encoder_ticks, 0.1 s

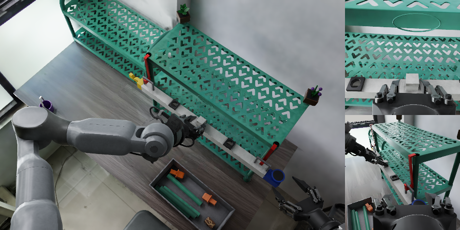R joints -17 16 -9 103 59 -32 -44, 530 -163 395, 40 76 -50, 88 -47 0, 72. L joints -6 -36 46 -113 -112 24 -63, 584 171 290, 74 -6 -67, -3 -100 5, 44. Camera 155 -40 1320, 34 27 -90, 62 -79 0
1852,2233,1942,3221,2723,1685,1543,72,1985,1642,2568,759,770,2317,1329,44

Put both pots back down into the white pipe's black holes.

1878,2257,1949,3219,2727,1643,1570,74,1984,1647,2567,756,772,2317,1340,49
